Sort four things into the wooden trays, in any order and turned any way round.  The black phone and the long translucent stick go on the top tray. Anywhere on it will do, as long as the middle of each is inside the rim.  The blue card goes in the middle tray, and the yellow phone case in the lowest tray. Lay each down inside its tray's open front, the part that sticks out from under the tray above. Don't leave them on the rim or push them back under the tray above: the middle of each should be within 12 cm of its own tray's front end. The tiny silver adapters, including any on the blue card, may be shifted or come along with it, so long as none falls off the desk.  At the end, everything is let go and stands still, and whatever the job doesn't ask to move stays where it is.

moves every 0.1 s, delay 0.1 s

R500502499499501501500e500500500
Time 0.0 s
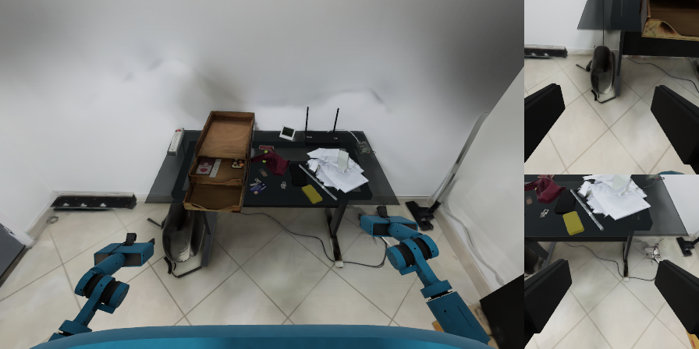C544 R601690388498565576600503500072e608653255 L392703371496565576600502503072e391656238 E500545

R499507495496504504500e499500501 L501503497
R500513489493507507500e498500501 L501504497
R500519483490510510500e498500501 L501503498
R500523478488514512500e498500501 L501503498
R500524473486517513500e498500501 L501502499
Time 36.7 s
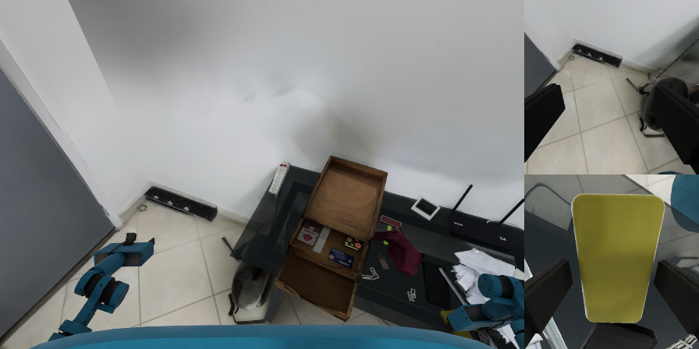C545 R656735304501600500400501494071e626654235 L388705367496565576600502504072e388659234 E500545

hold
R500500500500500500495
R500500500500500500495
R500500500500500500493
R500500500500500500493
R500500500500500500493
R500500500500500500493
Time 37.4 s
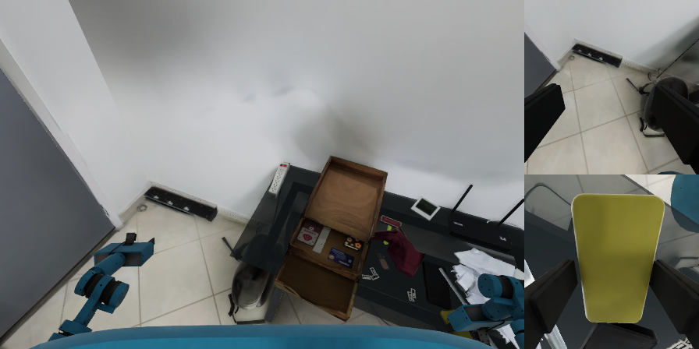C545 R656735304501600500400501494060e626654235 L388705367496565576600502504072e388659234 E500545

R500500500500500500493
R500500500500500500493
R500500500500500500493
R500501500500500500495
R500500500500500500495
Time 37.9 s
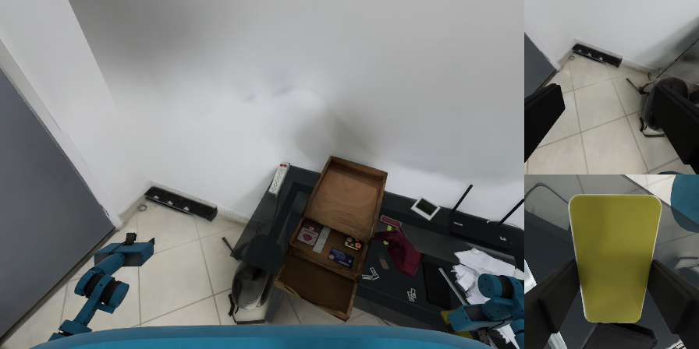C545 R656735304501600500400501494056e626654235 L388705367496565576600502504072e388659234 E500545

R499496500500500500506
R498492501
R488486505500496500500
R479482509500493500500
R469477514501491501500
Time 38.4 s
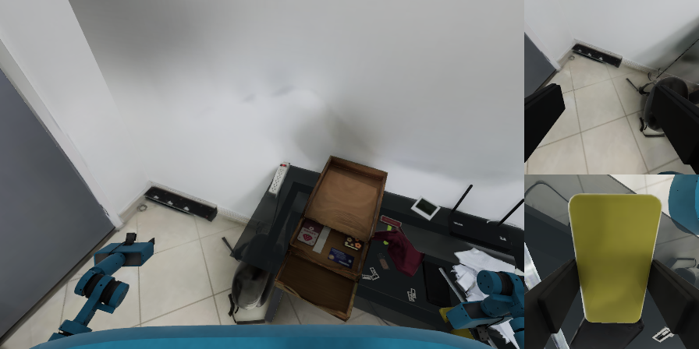C545 R651729305501600499401501489056e625654236 L388705367496565576600502504072e388659234 E500545

R462472517501489500500
R460470518500488500500
R459469519500487500500
R459469519501487500500
R459470519501487501500
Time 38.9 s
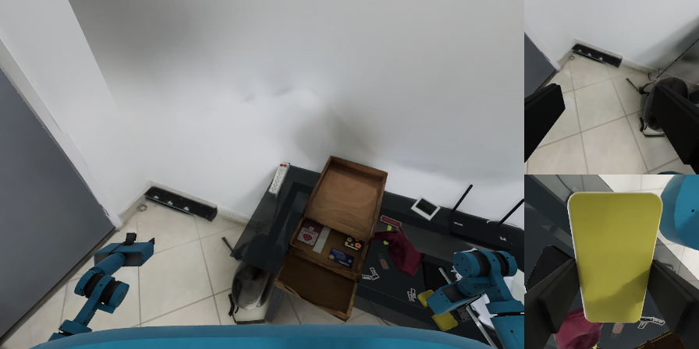C545 R630713314500600500406500466056e619655243 L388705367496565576600502504072e388659234 E500545

R464473517501489500500
R470477515501491500500
R478484510500493500500
R487490507500496500500
R494496504
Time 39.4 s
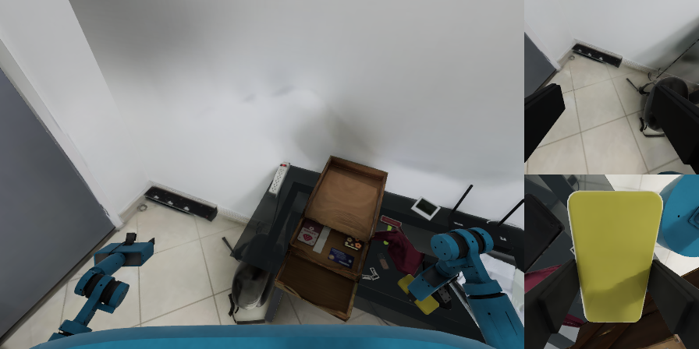C545 R616702320500600500412500452056e614655251 L388705367496565576600502504072e388659234 E500545

R499499502
hold
hold
R493501503500498500500e499500502
R475501513501494501500e496498510
R453500524502489503500e492496520
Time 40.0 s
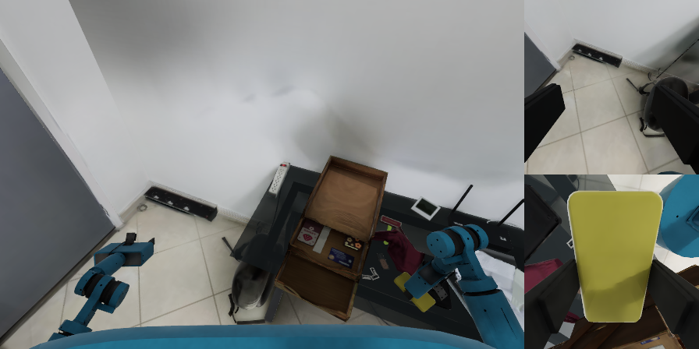C545 R610702323500600501415500448056e612654255 L388705367496565576600502504072e388659234 E500545

R434499529501485503500e488493529
R422499528501482502500e484490535
R417498524501480501500e482488537
R420499517500481500500e481485538
R426500511500482498500e480484536
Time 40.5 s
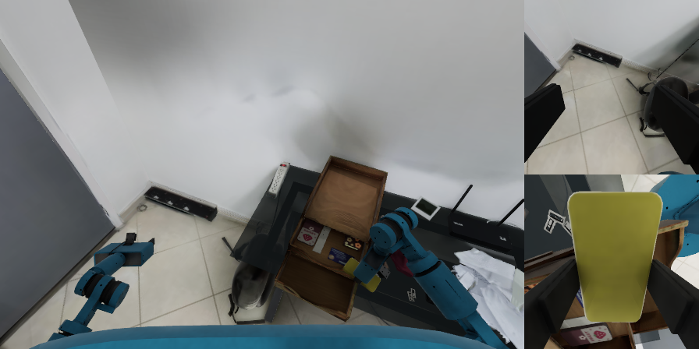C545 R573702335495600501434497425055e606649269 L388705367496565576600502504072e388659234 E500545

R438502504501484497500e481484531
R453503501500488497500e485486525
R469503500500491497500e487488520
R483501501501495498500e493493512
R494500500e497497504
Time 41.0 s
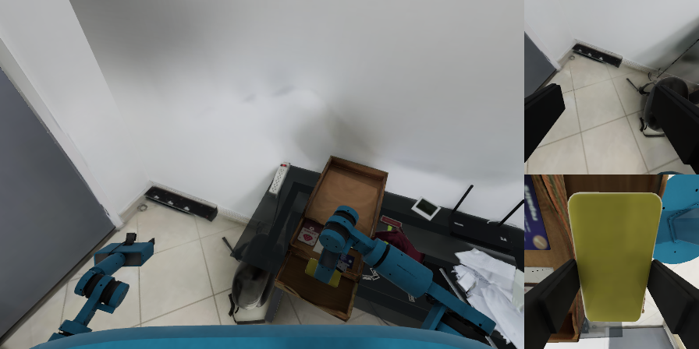C545 R546704337499600500454500411055e598642283 L388705367496565576600502504072e388659234 E500545

hold
hold
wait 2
R499508500e498500500
R497529501e495503496
R497550501499500500500e492505493
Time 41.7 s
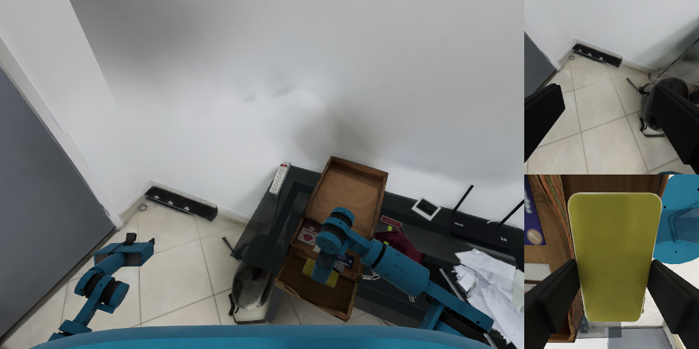C545 R545707337499600501453500412055e597642284 L388705367496565576600502504072e388659234 E500545

R500559498e491505491
R504553497e492505491
R504535497e494504494
R502513498e497501498
R501502499
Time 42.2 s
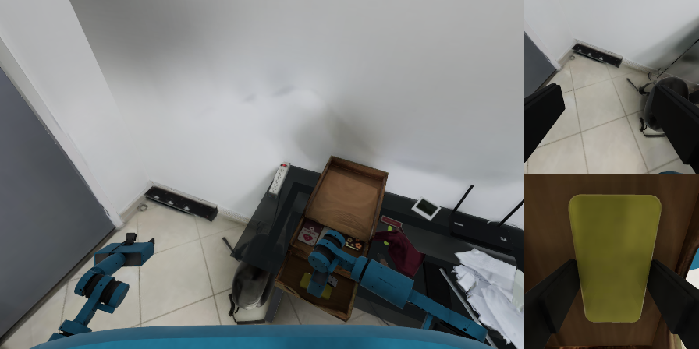C545 R546731337499600499453499412055e594645280 L388705367496565576600502504072e388659234 E500545

hold
hold
hold
R500500500500500499514
R500500500500500499512
hold
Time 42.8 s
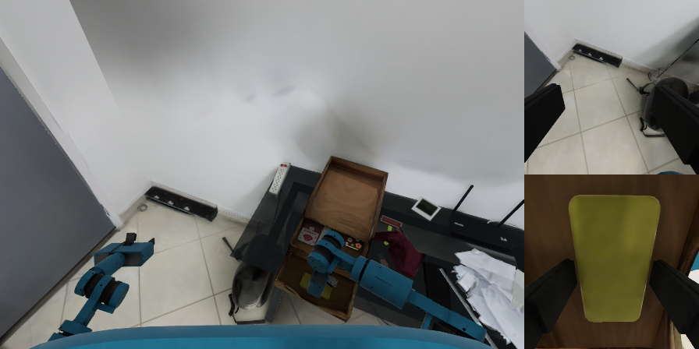C545 R546731337500600499453499412068e593645280 L388705367496565576600502504072e388659234 E500545

hold
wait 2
R500492500
R500485500
R500475501
R500467501
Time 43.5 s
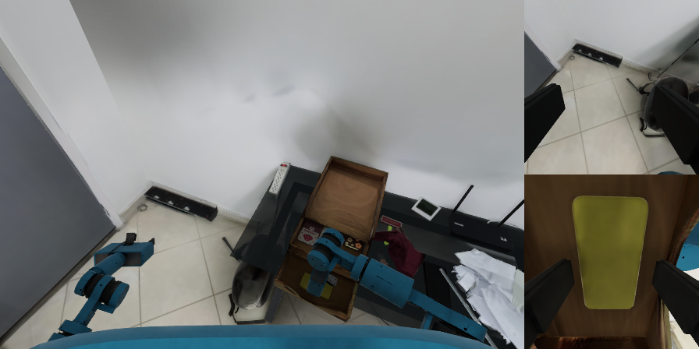C545 R545725336500600499454499411068e594644281 L388705367496565576600502504072e388659234 E500545

R500460501
R500454501
R502468500
R504484500501501501500
R518482494501504501495
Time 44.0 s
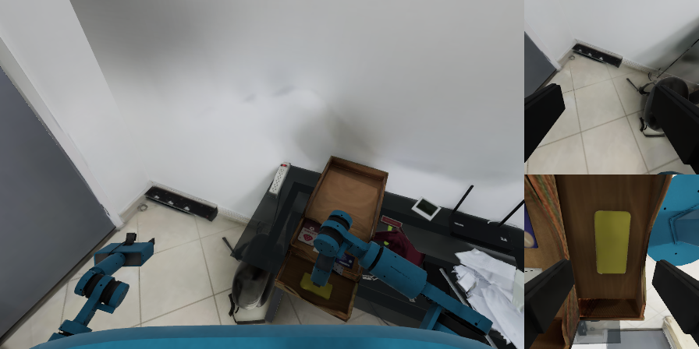C545 R546707337500600500453500412068e599643282 L388705367496565576600502504072e388659234 E500545

R531476489501507500495
R534476488501507500493
R533476487501507501493
R527481490501506501493
R521485493501505501493
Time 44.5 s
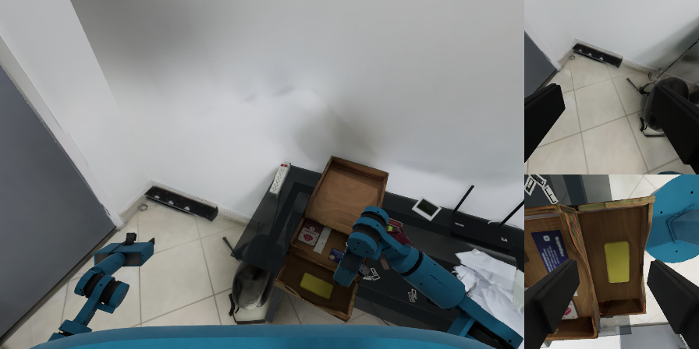C545 R562694330499600502443501418056e609645278 L388705367496565576600502504072e388659234 E500545

R510493496500503500493
R502499499500500500493
R500500500500500500493
R501500500500500500493
R500500500500500500493
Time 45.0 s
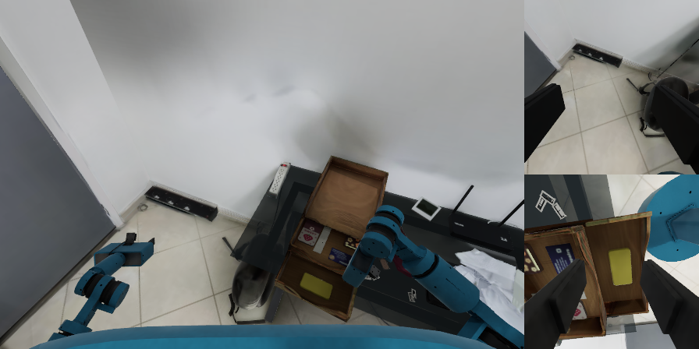C545 R565692329499600502441501420044e612645276 L388705367496565576600502504072e388659234 E500545

R500500500500500500493
R500500500500500500493
R501500500500500500493
R500500500500500500493
R500501500500500500493
